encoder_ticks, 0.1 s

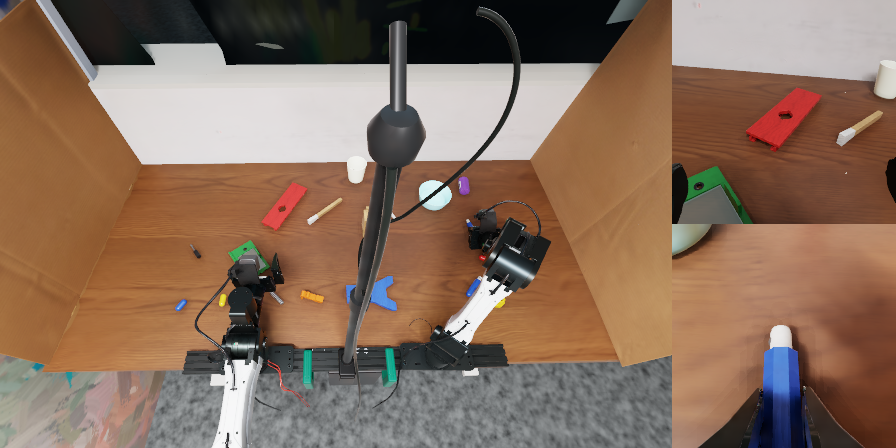R joints -37 118 56 17 -32 -30, 419 -464 18, 79 7 -61, 9 -100 0, 17. L joints -3 0 1 -7 1 -8, 242 240 172, 99 -4 -10, -3 -99 13, 91. Camera -184 42 995, 55 -2 -84, -2 -100 1
1631,3396,2681,2238,1679,1712,17,2018,2048,2058,1965,2060,1955,91

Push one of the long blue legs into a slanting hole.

1746,3290,2789,2105,1844,1636,2,2018,2048,2058,1965,2060,1955,91
